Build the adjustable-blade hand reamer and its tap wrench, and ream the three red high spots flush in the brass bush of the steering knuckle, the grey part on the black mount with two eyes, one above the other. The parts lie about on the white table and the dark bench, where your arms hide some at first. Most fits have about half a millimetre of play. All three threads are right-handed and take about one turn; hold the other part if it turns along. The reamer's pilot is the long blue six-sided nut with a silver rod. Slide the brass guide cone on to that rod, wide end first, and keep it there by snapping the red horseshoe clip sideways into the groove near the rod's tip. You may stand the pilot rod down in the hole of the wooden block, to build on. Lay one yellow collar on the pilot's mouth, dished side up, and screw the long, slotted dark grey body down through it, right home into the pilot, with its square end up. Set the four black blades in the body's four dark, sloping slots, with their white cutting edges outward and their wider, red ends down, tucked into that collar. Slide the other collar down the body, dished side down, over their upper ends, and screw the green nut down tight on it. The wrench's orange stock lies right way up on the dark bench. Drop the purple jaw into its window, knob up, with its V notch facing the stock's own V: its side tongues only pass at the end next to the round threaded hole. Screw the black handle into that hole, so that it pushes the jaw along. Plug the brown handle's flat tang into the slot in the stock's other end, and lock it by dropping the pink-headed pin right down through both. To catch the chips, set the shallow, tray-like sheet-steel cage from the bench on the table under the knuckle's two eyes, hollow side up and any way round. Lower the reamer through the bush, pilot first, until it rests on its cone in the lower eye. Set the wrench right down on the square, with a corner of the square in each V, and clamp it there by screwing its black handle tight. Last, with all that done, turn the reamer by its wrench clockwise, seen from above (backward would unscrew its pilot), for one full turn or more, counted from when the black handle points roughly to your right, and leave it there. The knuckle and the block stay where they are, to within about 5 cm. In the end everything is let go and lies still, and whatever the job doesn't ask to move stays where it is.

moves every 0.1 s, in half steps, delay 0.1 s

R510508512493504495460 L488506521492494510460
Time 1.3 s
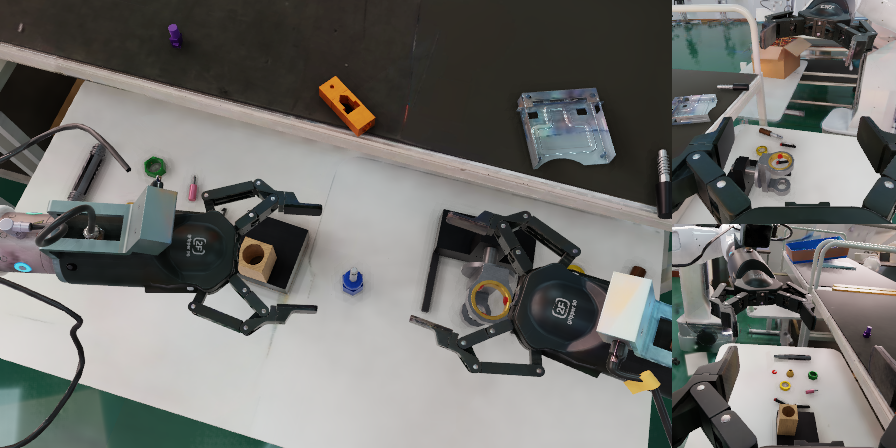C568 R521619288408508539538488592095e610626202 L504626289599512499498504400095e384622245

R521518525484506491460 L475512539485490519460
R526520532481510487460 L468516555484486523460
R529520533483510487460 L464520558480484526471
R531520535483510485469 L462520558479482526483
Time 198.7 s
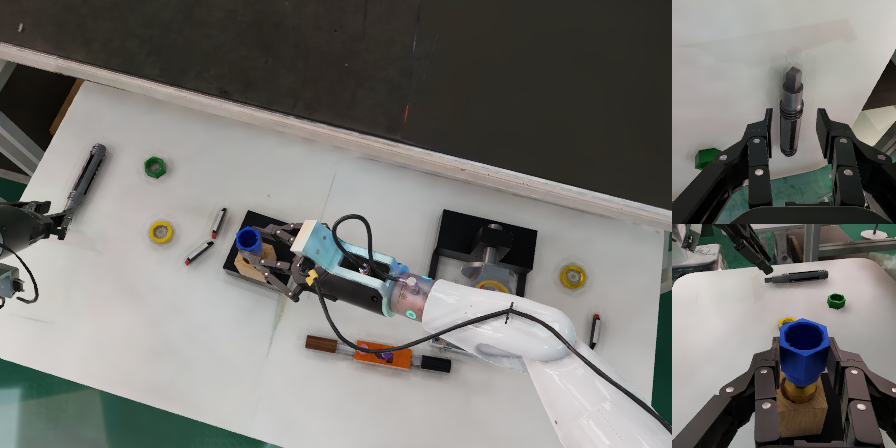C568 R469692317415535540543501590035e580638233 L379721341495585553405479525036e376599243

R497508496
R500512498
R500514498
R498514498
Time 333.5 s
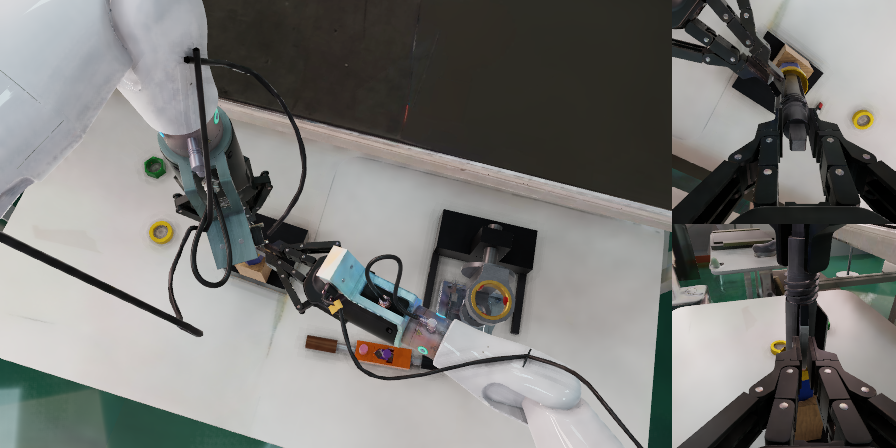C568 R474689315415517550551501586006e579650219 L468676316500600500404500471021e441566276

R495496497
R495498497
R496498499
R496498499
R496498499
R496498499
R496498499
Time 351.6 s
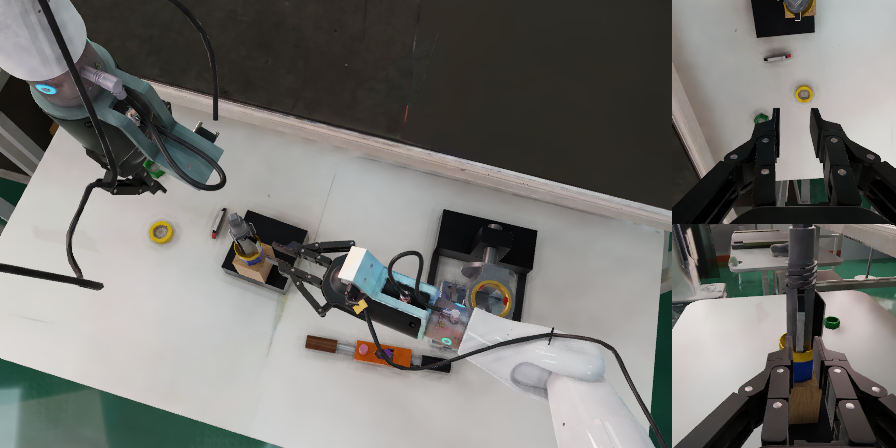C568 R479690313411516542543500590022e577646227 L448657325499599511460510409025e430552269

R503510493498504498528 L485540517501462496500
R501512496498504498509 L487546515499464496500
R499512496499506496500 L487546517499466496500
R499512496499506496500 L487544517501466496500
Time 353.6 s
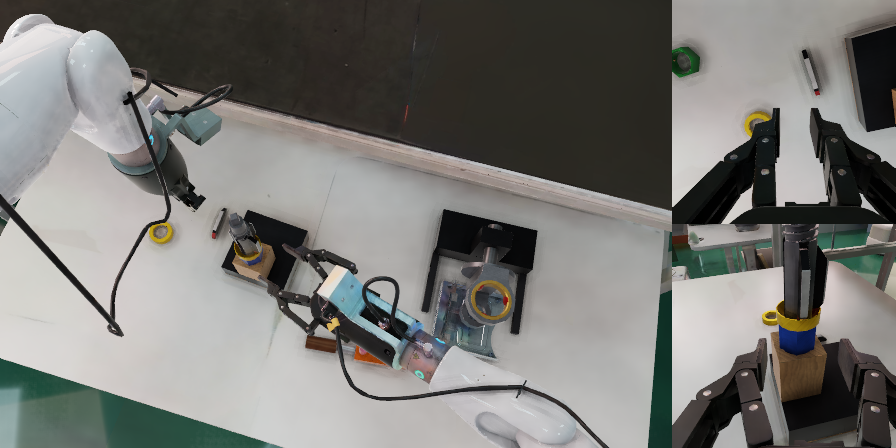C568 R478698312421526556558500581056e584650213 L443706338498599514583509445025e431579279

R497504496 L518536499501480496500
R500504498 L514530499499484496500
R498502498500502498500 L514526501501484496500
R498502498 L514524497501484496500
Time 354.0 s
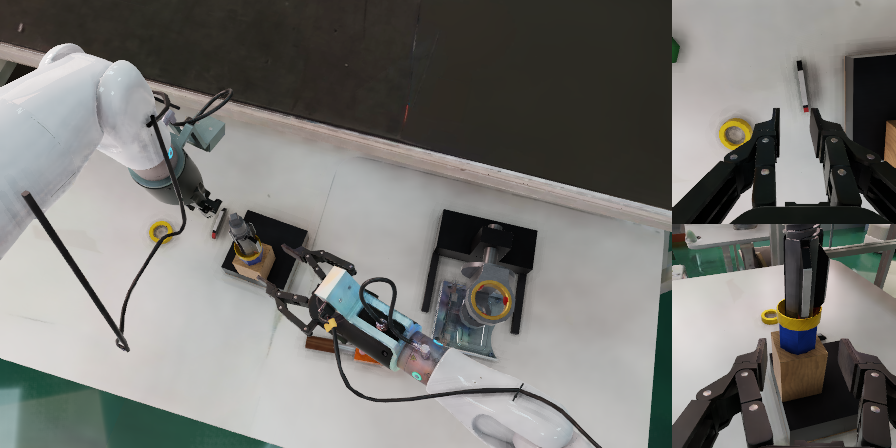C568 R477699311422526557559500581056e584650212 L446714339499599514591507459025e433584280

R497504496 L512518500502488498500
L510516498500492498500
L510516498500492498500e494518501
L508514500502490498500e492518501
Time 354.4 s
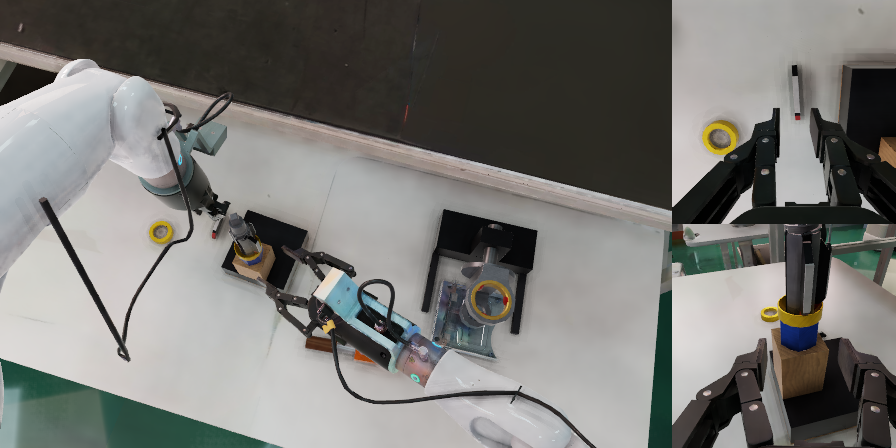C568 R477699311422527557559500581056e584650212 L449717339499599515594506467025e434586280

R498500500 L504514499500492498500
R498502500500502498500 L504512499500494498500
L506506499
L506502499
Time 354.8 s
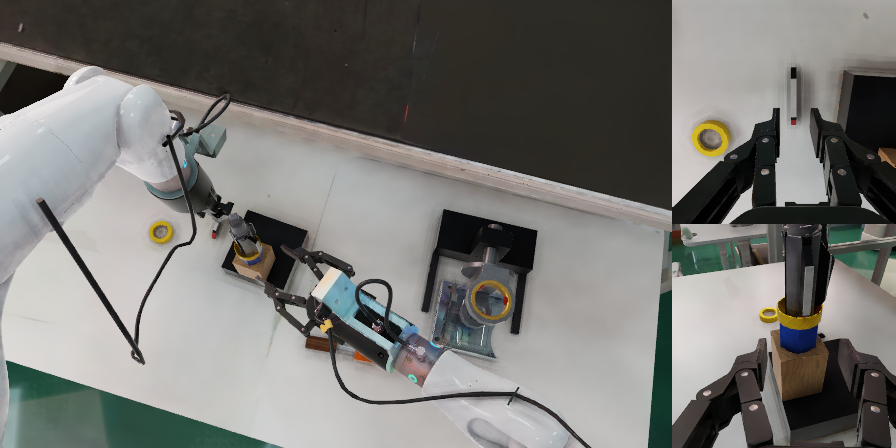C568 R477699311423527557560500580056e584651212 L449720339499599515596505472025e433589280

R504504499
hold
hold
hold
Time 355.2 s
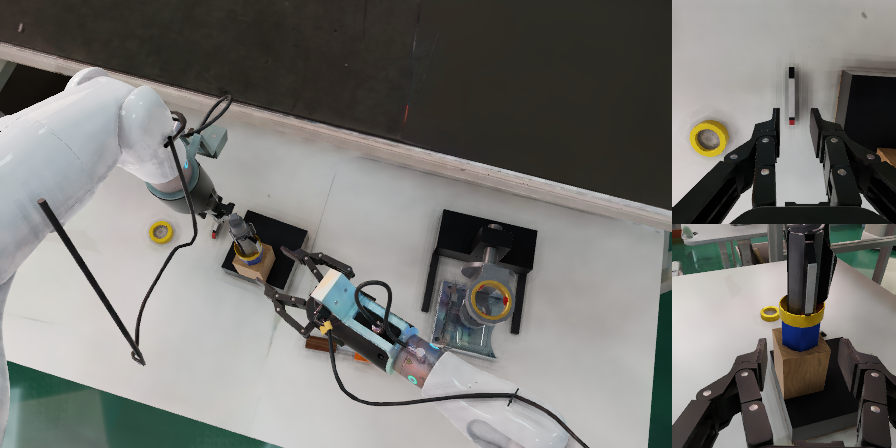C568 R477700311423527557560500580056e584651211 L449720338499599515596505472025e433589280

hold
hold
hold
L500514500500498502500
L498528502501498504500
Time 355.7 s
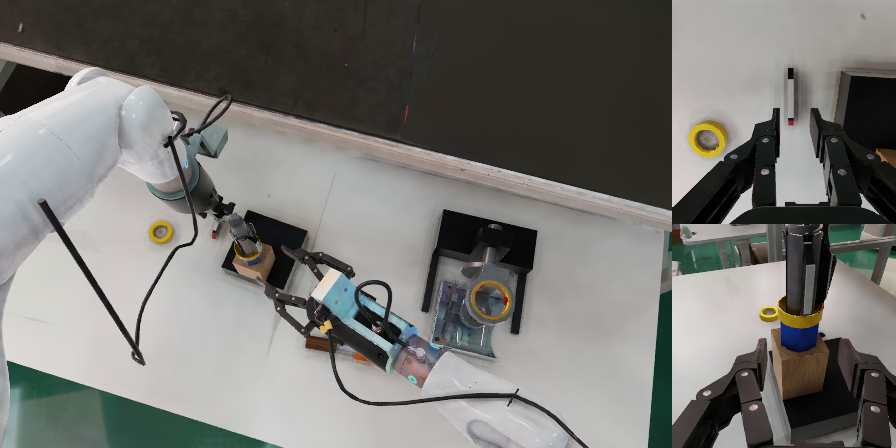C568 R477699311423527558560500580056e584650211 L450720339499599515596505472025e434590280

L496536503501500506500
L493532505
L495522505499500504500
L497518505e516530499
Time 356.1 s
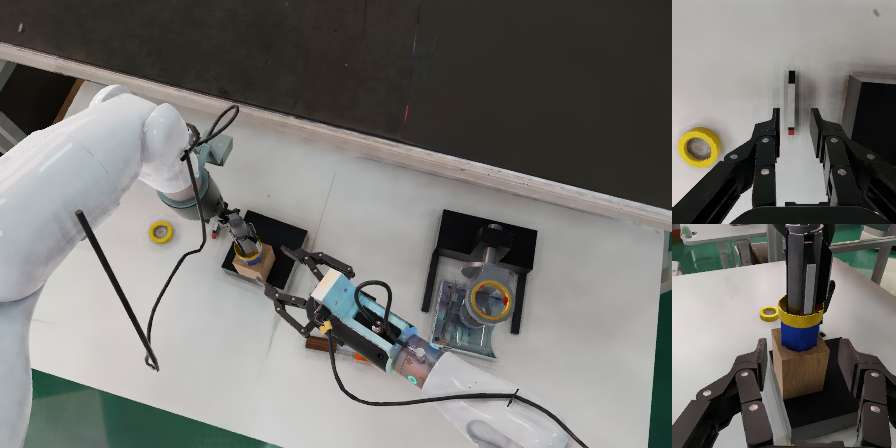C568 R477699311423528558560500580056e584650211 L449727339496599515596508473025e437595281

L504518501
L496518499
L496514501
L500508500
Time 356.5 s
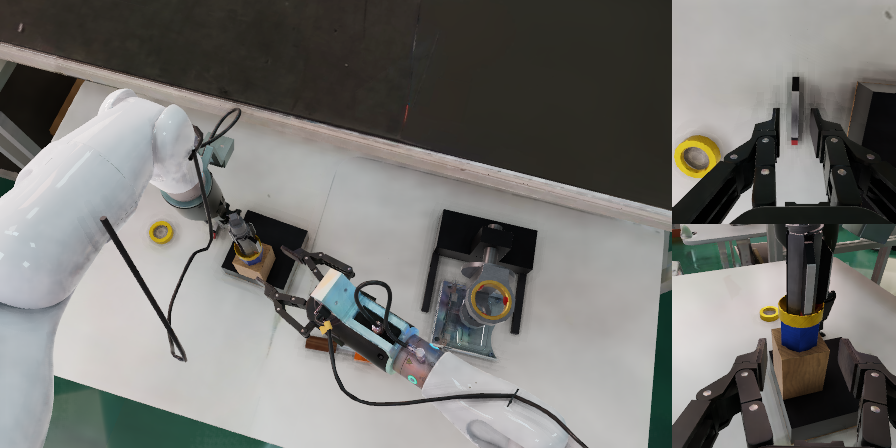C568 R477699311423528558560500580056e584650211 L449730340496599515596508473025e440600280

L500508500
L500512502
L500510498
L502504498
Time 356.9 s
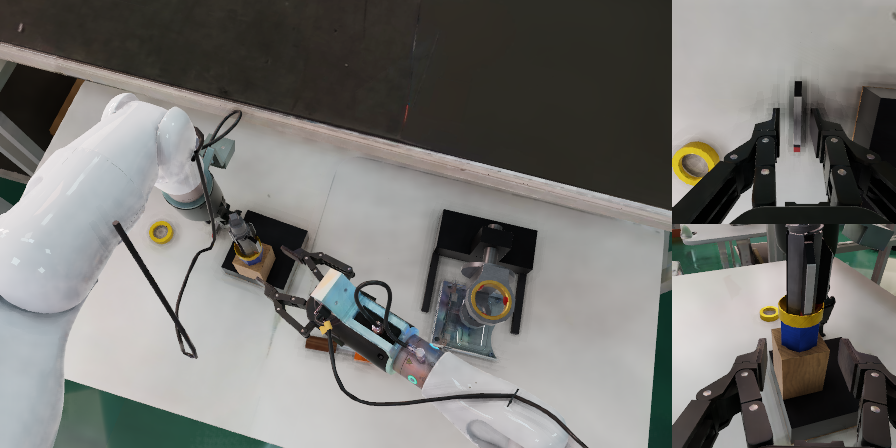C568 R477699311423528558560500580056e584650211 L448732340495599515596508473025e441603280

hold
hold
hold
hold
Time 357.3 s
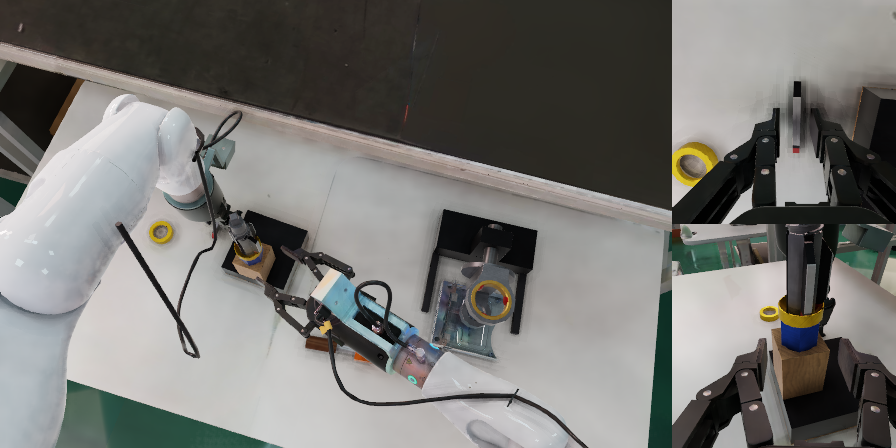C568 R477699311423528558560500580056e584650211 L449733340496599515596508473025e441603280

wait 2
L500500500500500500475
L500500500500500500475
L500500500500500500486
L500500498500500500495
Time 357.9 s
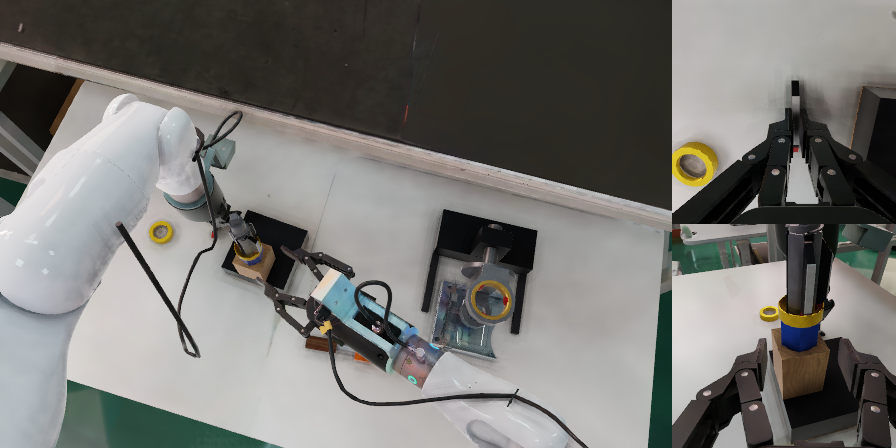C568 R477699311423528558560500580056e584650211 L449733340496599515596508473006e441603280

L500500498500500500495
L498500500500500502495
hold
hold
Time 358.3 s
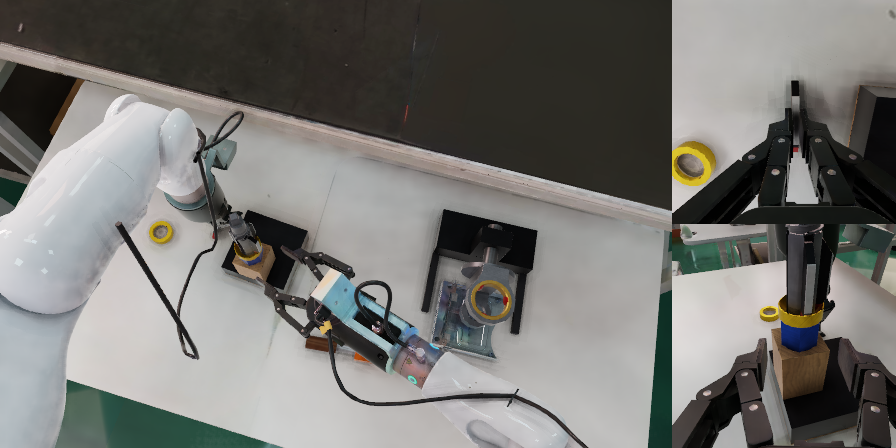C568 R477699311423528558560500580056e584650211 L449733340496599515596508473006e441603280

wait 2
L500484498500500498495
L499466496
L497456496498504488495
L500458488496510478495
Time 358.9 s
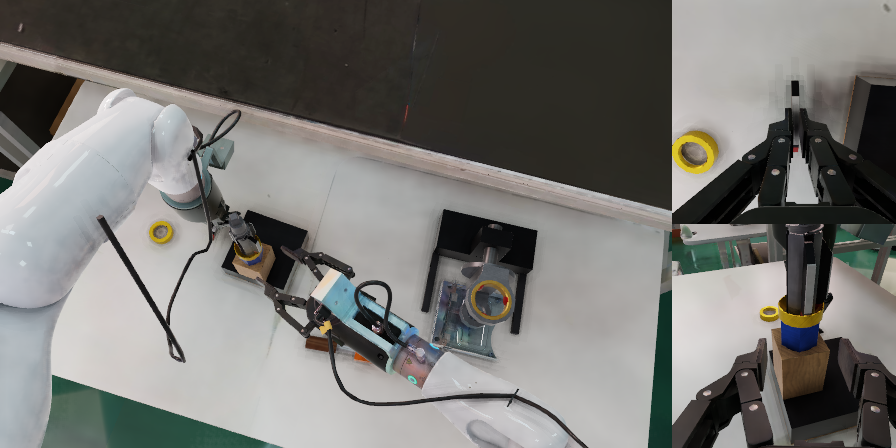C568 R477699311423528558560500580056e584650211 L449729339498599514596506472006e437599280

L496460476494508469495
L501460471493510465495
L499460474498508466495
L503464473502508465495
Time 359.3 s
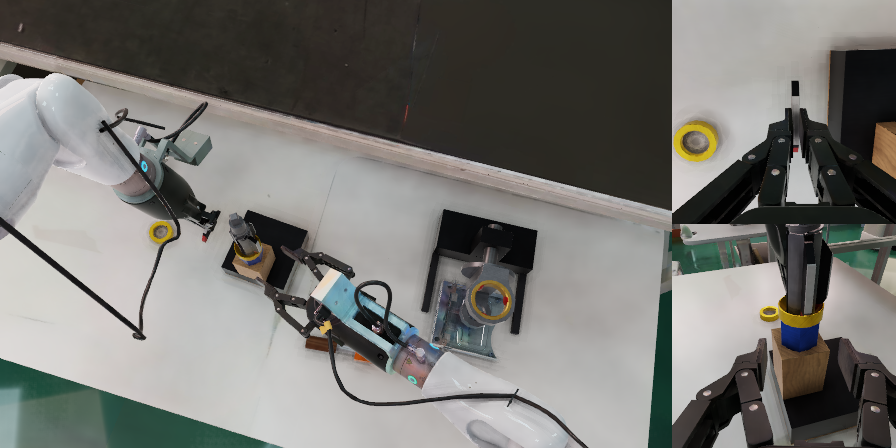C568 R477699311423528558560500580056e584650211 L449720334519598509592485463006e420595277

L501464473505510464495
L499464474507508464495
L499464474510508466495
L500466478514506467495
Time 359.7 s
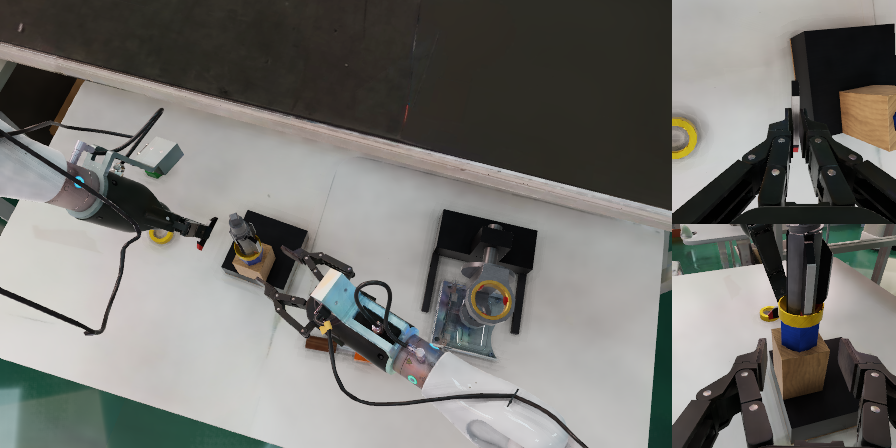C568 R477699311423528558560500580056e584650211 L449713328544589511582466454006e402598270

L498464480516504466495
L498464476518504466495
L498464478522502467495e438536432
L498464478525500469495
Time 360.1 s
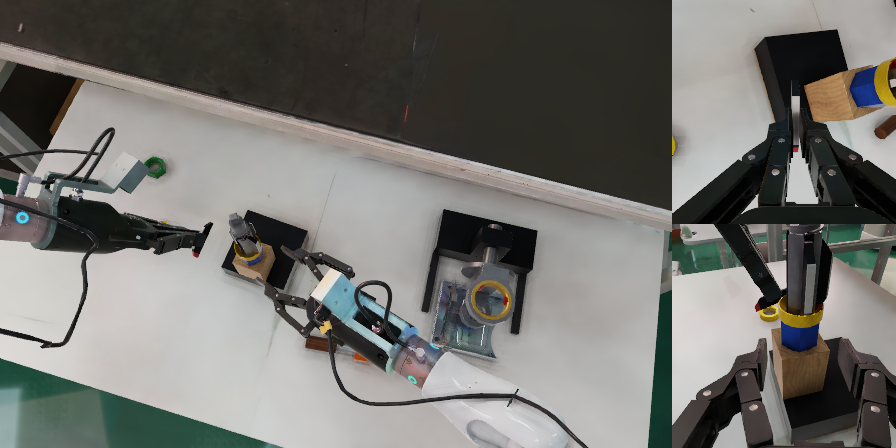C568 R477699311423528558560500580056e584650211 L450706323564574519569454444006e389604259

L498464480525498473495
L498466480524496475495
L497466482526494477495
L496466480528494476495
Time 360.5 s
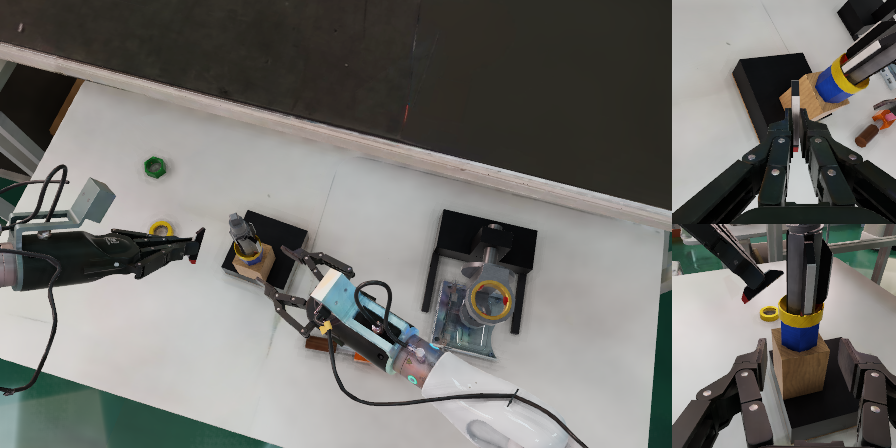C568 R477699311423528558560500580056e584650211 L449699318576556531560454435006e380611245

L495466483528492478495
L495468485529490480495
L497468484529488480495
L497468482531488480495
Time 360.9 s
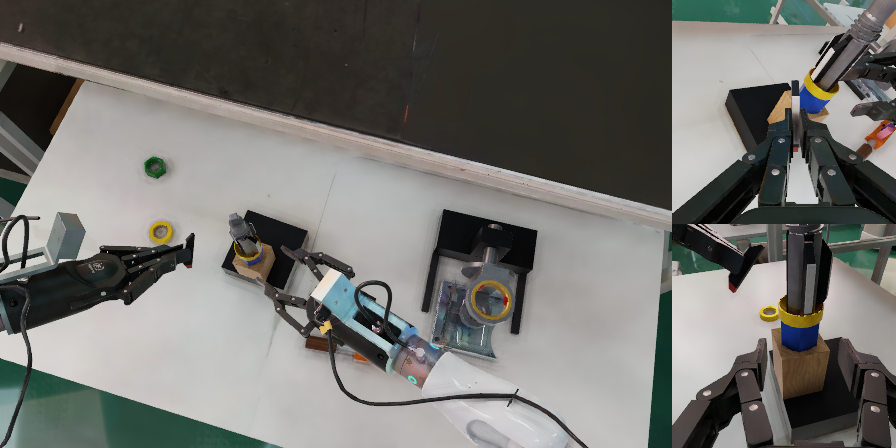C568 R477699311423528558560500580056e584650211 L448692314581537546558461428006e376619233

L498466480531486482495
L497466482532482484495e505548440
L501472486530482486495
L508478488528482489495
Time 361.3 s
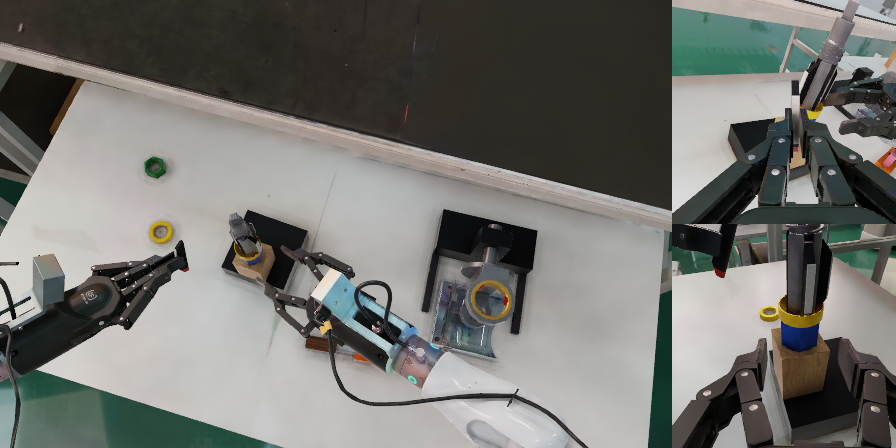C568 R477699311423528558560500580056e584650211 L448686310579515560561472426006e378629223

L520486496529478492495
L533494502529476492495
L538502505525476493495
L538502505524474496495
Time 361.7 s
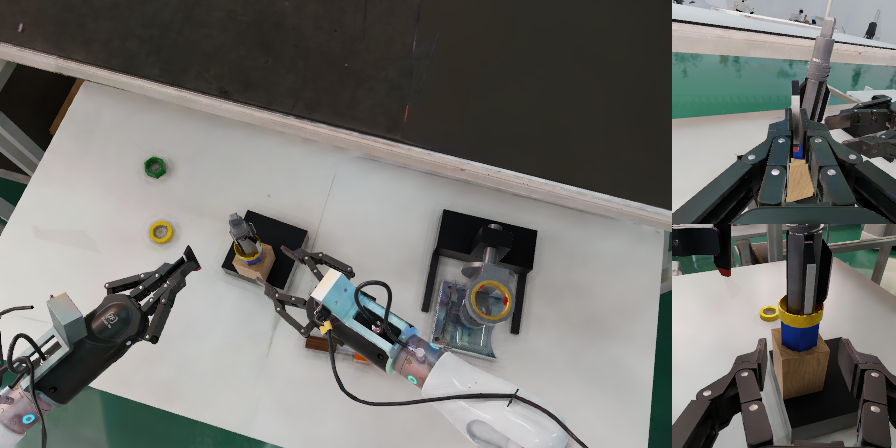C568 R477699311423528558560500580056e584650211 L453684308569498572571485431006e385641213

L536502505522472498495
L536506505518472499495
L523502506512480498495e556542463
L519502505508484499495e547530467
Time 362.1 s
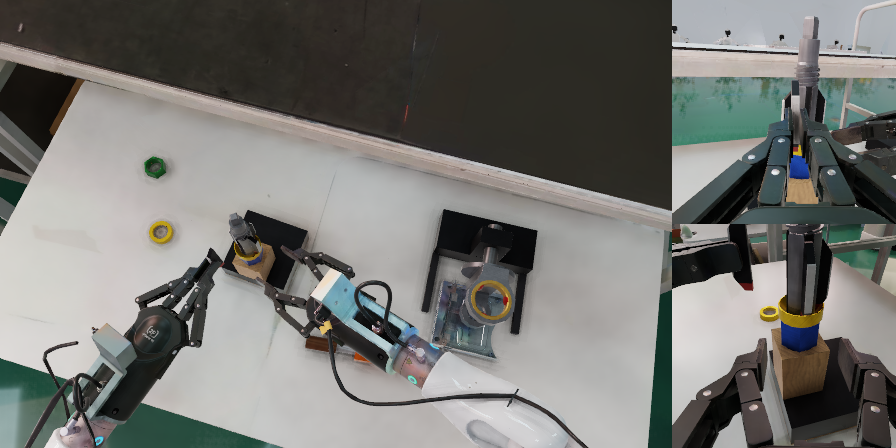C568 R477699311423528558560500580056e584650211 L461684309555485582582495443006e397654205

L515504503507484503495
L518504501504486501495
L513502504504486501495
L507502505504488501495
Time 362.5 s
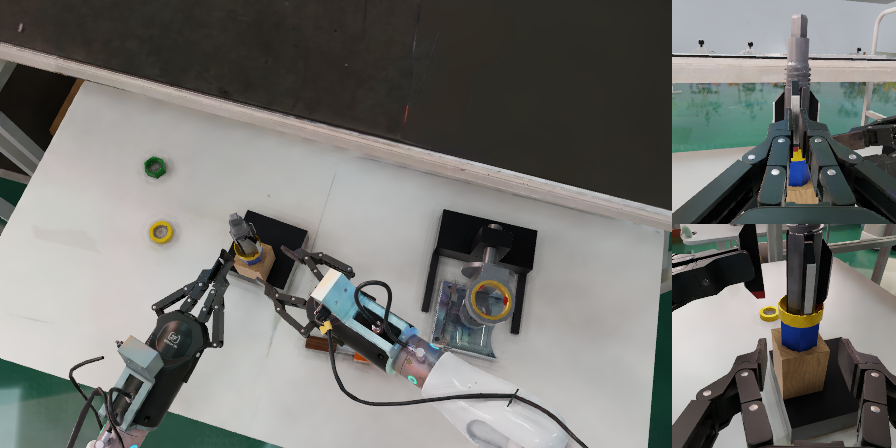C568 R477699311423528558560500580056e584650211 L465684310547482586588499452006e405659200

L509502502504490499495
L507502503504490501495
L509498504504490501494
L503496506502492500494
